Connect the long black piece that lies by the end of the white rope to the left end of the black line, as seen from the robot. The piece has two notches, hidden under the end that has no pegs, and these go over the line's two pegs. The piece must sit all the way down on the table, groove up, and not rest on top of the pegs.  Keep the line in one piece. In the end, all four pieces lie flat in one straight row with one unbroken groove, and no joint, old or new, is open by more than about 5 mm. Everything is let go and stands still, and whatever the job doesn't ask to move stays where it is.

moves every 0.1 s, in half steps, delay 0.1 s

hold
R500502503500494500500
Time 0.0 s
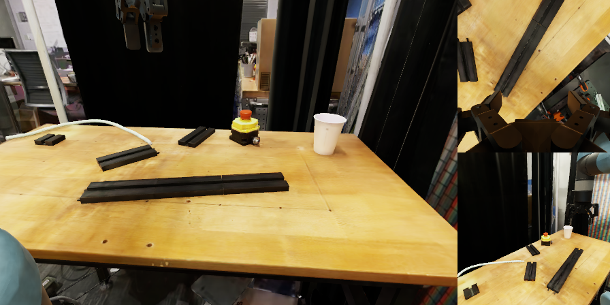C525 R467507355499600499561500420085

R500506508500488500500
R499510516500480500500
R499514521500476500500
R498518523500470500500
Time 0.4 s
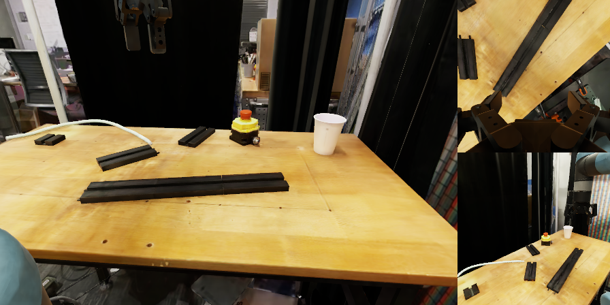C525 R467507357499600499567500426085

R497522527500464500500
R495526531499458501500
R494528536499452501500
R494532538499448501500
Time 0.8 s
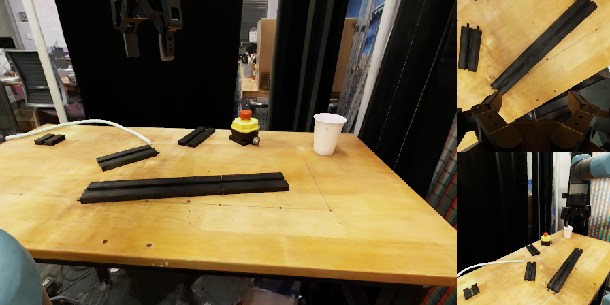C525 R467511362499600499582500443085

R491534541500444500500
R487538543500442500500
R484542546500438500500
R482544546499436501500
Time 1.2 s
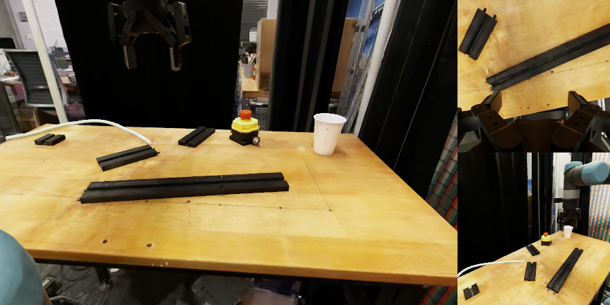C525 R465517371500600500598500479085

R480548547499432501500
R476550546499430501500
R475552547500428500500
R470554546500426500500
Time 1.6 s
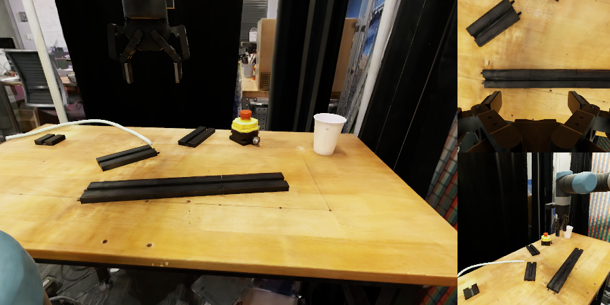C525 R463524379500600499599501517085

R467556546500426500500
R463558545499424501500
R462560544499424501500
R459562541499424501500
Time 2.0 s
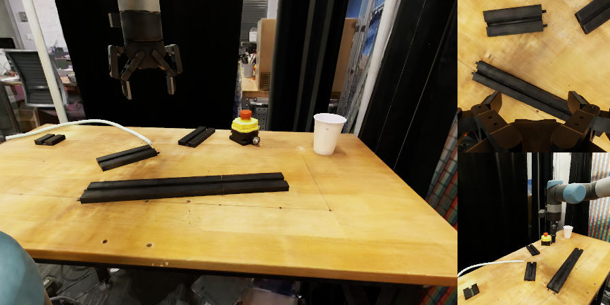C525 R457533388500600500580500559085

R459562538500426500500
R456562535500426500500
R456562532497428500500
R453562530497428500500
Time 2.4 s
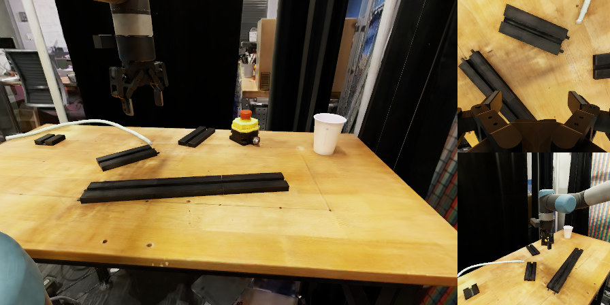C525 R449545396500600500540500592085

R453562527497430500500
R454560523500432500500
R455558521500436500500
R457556517500438500500
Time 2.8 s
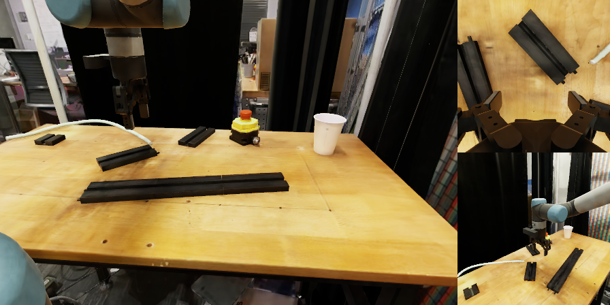C525 R442553401500600500503500600085

R457552514499442501500
R459550511497446500500
R462548508497450500500
R463544507500454500500
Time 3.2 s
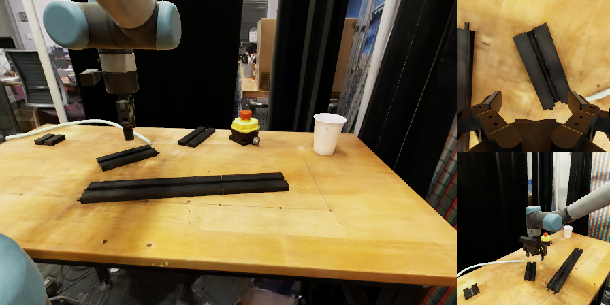C525 R435562404500600500468500595085

R468540505500458500500
R470534502500464500500
R475532501497470500500
R479524499499476501500
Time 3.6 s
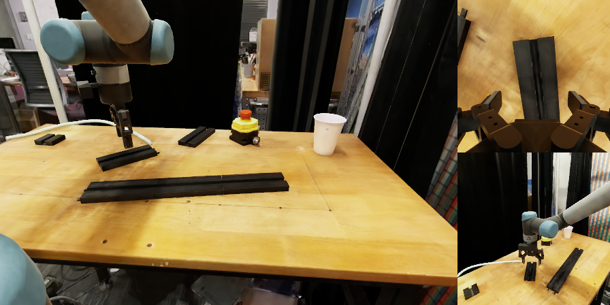C525 R429569406501600501443500582085

R484520499499482501500
R490512499500490500500
R494510497
R496506496
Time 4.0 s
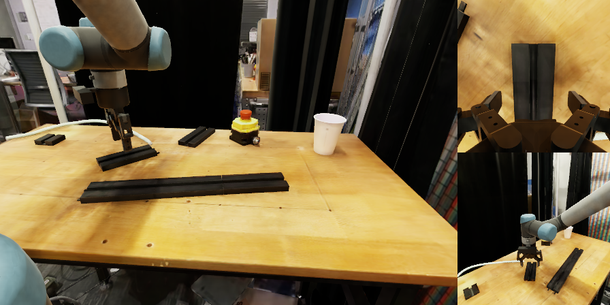C525 R427571406500600501437500578085

R497506494
R497504494
R498504496
R500502497
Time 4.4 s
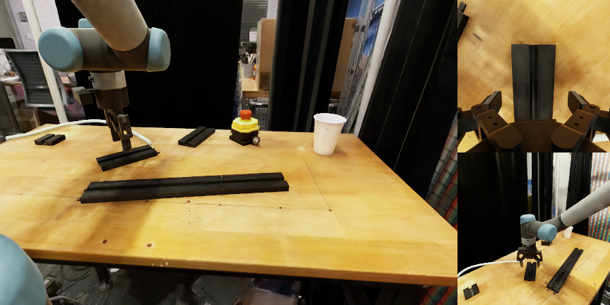C525 R427571406500600501437500578085

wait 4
R499518499
R496550496
R494562492
R496540493
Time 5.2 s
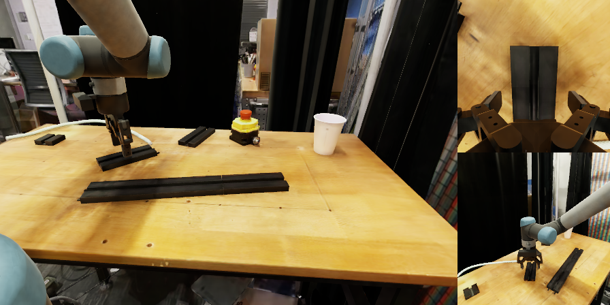C525 R426576405500600500437500578085

R499512499
hold
hold
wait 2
R499500501500500500460
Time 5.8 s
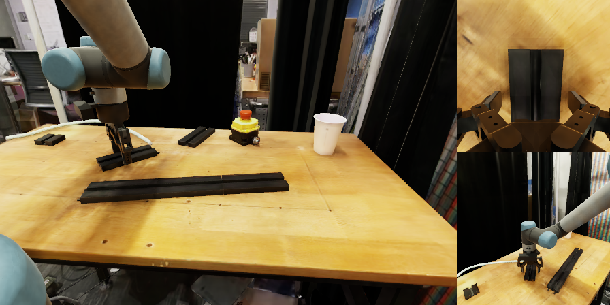C525 R426580405500600500437500578085

R500500500500500500460
R500500500500500500460
R500500500500500500460
R500496500500500500460
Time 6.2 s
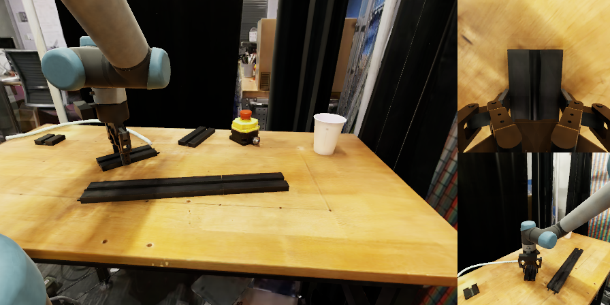C525 R426579405500600500437500578060

R500498500500500500460
R500496500500500500460
hold
hold
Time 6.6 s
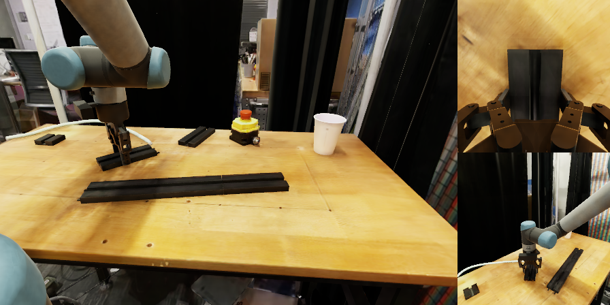C525 R426579405500600500437500578060

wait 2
R500490500
R500482497
R498468496
R497460494
R493450487
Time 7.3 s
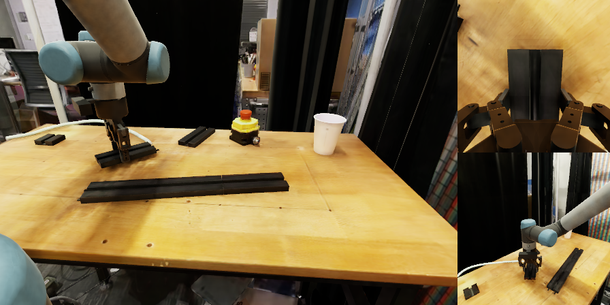C525 R426576404500600500437500578060

R489448479
R491464483
R496484493
R499500499
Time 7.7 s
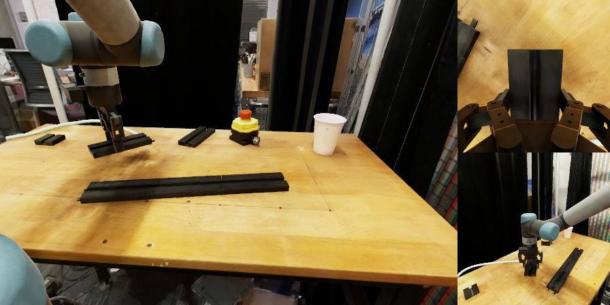C525 R424568401500600500437500578060

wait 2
R498500496500496500490
R496500493500488500490
R493502490500482500490
R490502488500476500490
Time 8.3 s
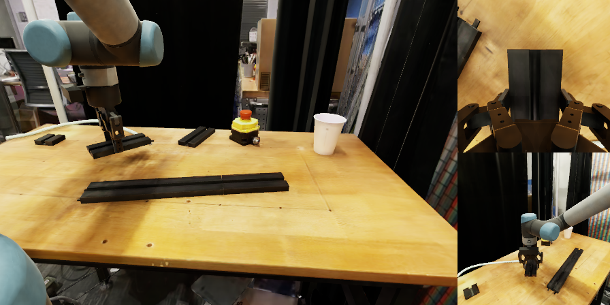C525 R424568401500600500434500575060

R488502483500470500490
R488500481500464500490
R487500479500458500490
R484502476500454500490
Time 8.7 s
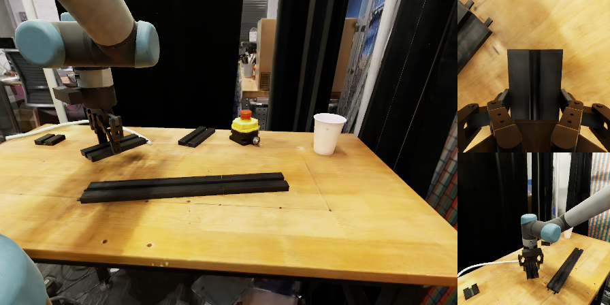C525 R422569398500600500421500561060

R482502472500450500490
R482502472500446500490
R482502469500444500490
R482504469500440500490
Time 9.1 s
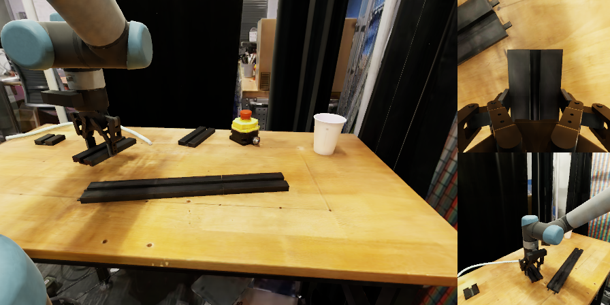C525 R419569393500600500406500533060

R481504465501438501490
R481504465501436501490
R479502464501434499490
R482504464501434499490
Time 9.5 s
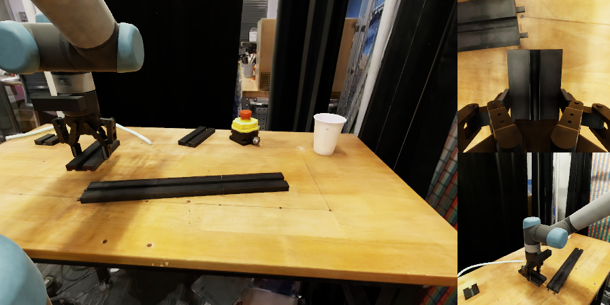C525 R415570387500600500400500495060

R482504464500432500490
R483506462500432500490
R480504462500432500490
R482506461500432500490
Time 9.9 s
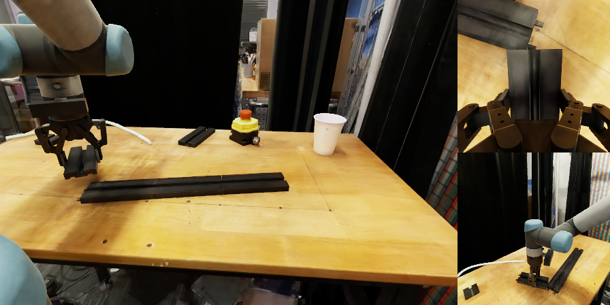C525 R412571381500600500411500454059

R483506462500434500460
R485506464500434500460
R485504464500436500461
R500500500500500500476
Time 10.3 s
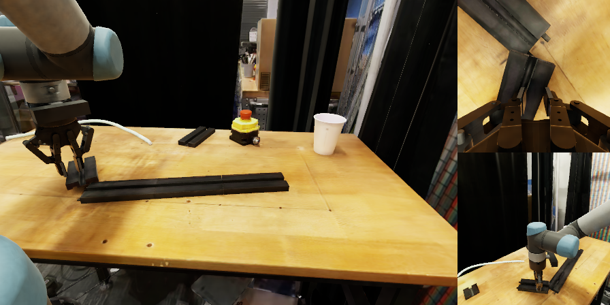C525 R409572374500600500438500422017

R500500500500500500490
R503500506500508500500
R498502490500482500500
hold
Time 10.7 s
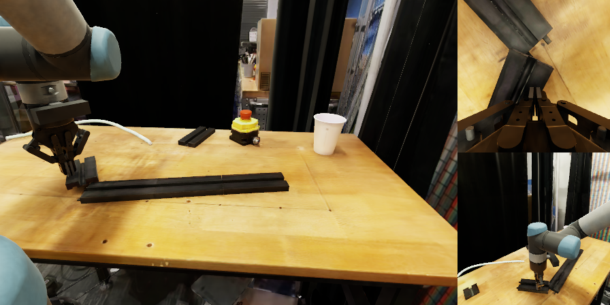C525 R409572373500600500442500419001

hold
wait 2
R502498504499508499540
R503498508497514497540
R505496513497520497540
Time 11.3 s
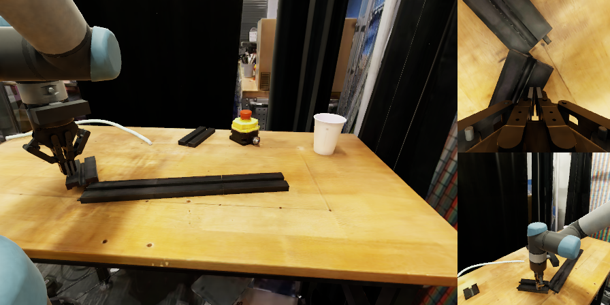C525 R409572374500600500440500420009

R505496513497520497540
R505496513497520497540
R503498511497516497540
R505498510497516497535
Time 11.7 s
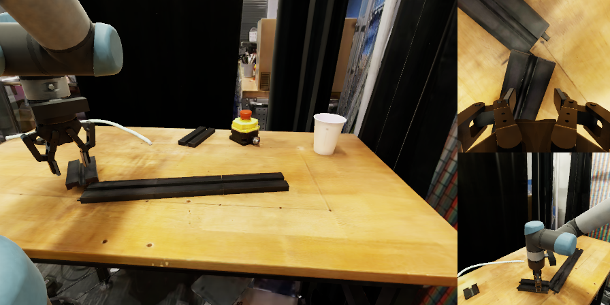C525 R410571376502600498430500429062

R505498510499514499523
R505498510499514499511
R503498508499512499500
R503498508497512497500
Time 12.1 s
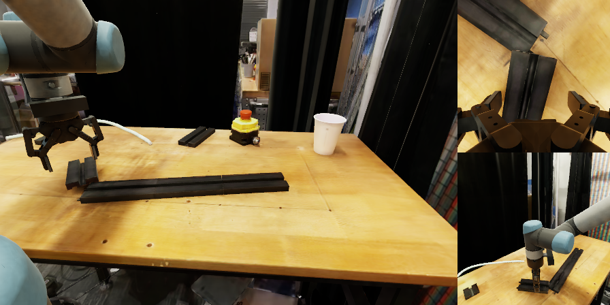C525 R410570377503600497425500434085

R502498507497510497500
R502500504499508499500
R502500504499506499500
R502500504499506499500
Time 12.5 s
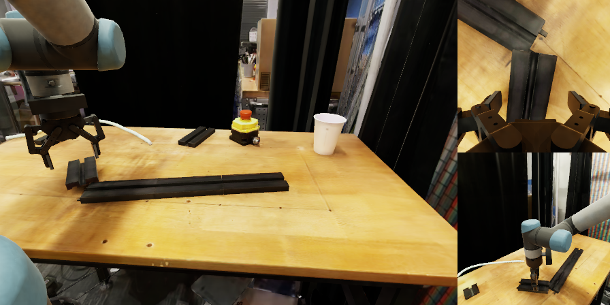C525 R410570378503600496421500439085

R502500507499508499500
R500500506499508499500
R502500507497508500500
R503498506497508500500
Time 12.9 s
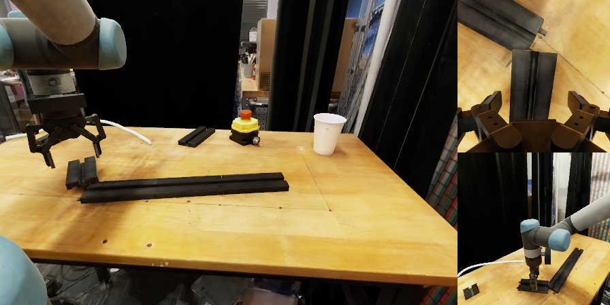C525 R411570379504600495418500443085

R502500504499508499500
R502500504499508499500
R500500506499506499500
R502498507499508499500
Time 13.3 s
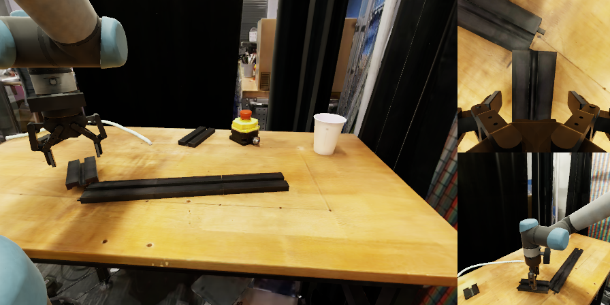C525 R411569380504600494415500447085

R500500506
hold
hold
hold
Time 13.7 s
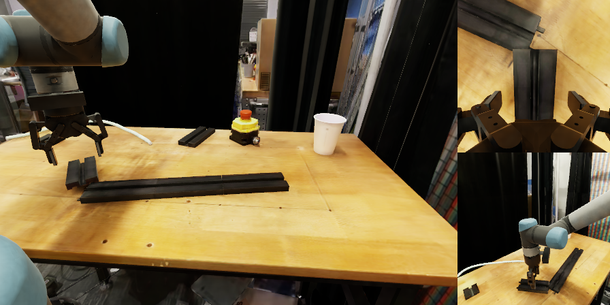C525 R411569381504600493414500449085

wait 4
R501516499
R503548497499502499500
R503562497
R503542497
R501514499
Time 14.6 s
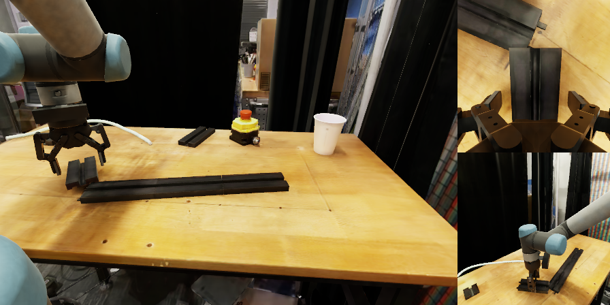C525 R411577380505600493413501450085

hold
hold
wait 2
R501500499499500501460
R501500499499500501460
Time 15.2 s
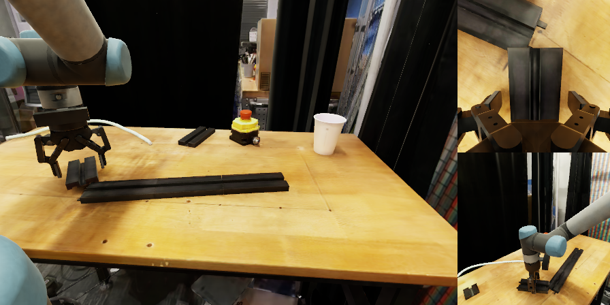C525 R411577380505600493413501450084

R500500500500500500460
R500500500500500500460
R500500500500500500460
R499500499500500500460
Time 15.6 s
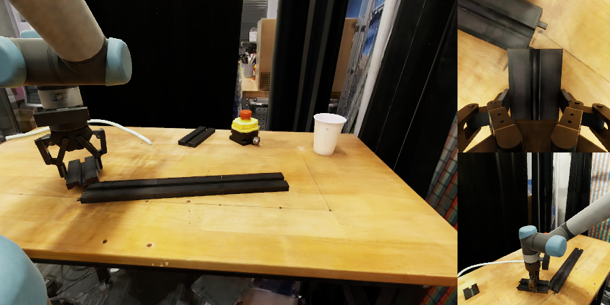C525 R412577380505600492413500450060

R500500500500500500460
hold
hold
hold
